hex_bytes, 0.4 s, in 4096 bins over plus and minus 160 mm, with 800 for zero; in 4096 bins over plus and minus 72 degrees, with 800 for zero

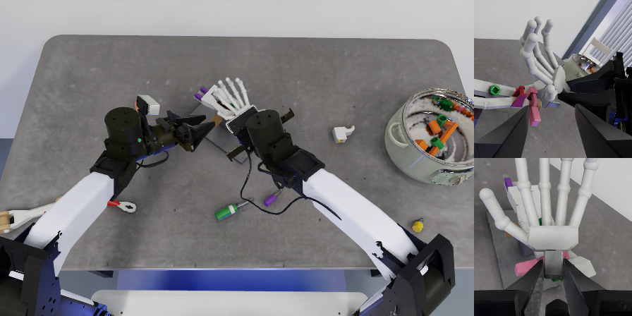R 46 706 429, -23 57 79, 82 -32 48, 15. L -56 678 409, 85 19 49, 51 -51 -69, 40. Camera 928, 2 90 43, 100 -2 0

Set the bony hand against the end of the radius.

800805802800800800FFF8028009188008008008C7
